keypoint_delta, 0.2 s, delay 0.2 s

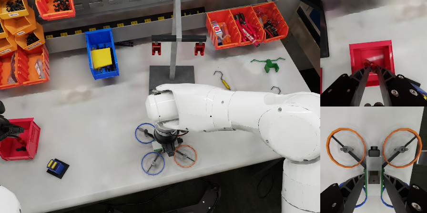R 12 876 318, 0 100 0, 23 0 -97, 39. L -503 834 335, 2 98 21, 100 -1 -4, 14. Camera 916, 0 88 47, 100 0 0

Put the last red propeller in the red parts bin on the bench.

R500500500509500462491500538 L502523502487500501514500500
